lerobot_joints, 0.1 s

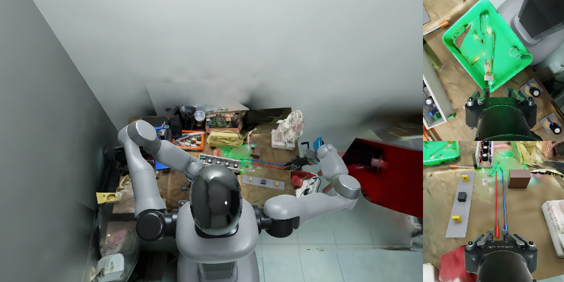R joints -24 26 -44 53 29 19 -62, 417 -458 35, 14 55 -82, 97 -25 0, 20. L joints 145 75 -62 -112 -44 30 21, 308 95 75, 0 0 -100, -78 62 0, 39. Camera -193 9 1502, 49 -1 -87, -6 -100 -2
{"right_j1.pos": -24.0, "right_j2.pos": 25.6, "right_j3.pos": -44.0, "right_j4.pos": 53.1, "right_j5.pos": 29.0, "right_j6.pos": 19.3, "right_j7.pos": -62.0, "right_grip.pos": 20, "left_j1.pos": 144.9, "left_j2.pos": 74.5, "left_j3.pos": -62.0, "left_j4.pos": -111.6, "left_j5.pos": -43.9, "left_j6.pos": 30.1, "left_j7.pos": 20.9, "left_grip.pos": 38}

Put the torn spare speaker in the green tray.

{"right_j1.pos": -24.0, "right_j2.pos": 25.6, "right_j3.pos": -44.0, "right_j4.pos": 53.1, "right_j5.pos": 29.0, "right_j6.pos": 19.3, "right_j7.pos": -62.0, "right_grip.pos": 20, "left_j1.pos": 142.9, "left_j2.pos": 70.4, "left_j3.pos": -59.0, "left_j4.pos": -115.0, "left_j5.pos": -42.4, "left_j6.pos": 29.6, "left_j7.pos": 19.4, "left_grip.pos": 39}
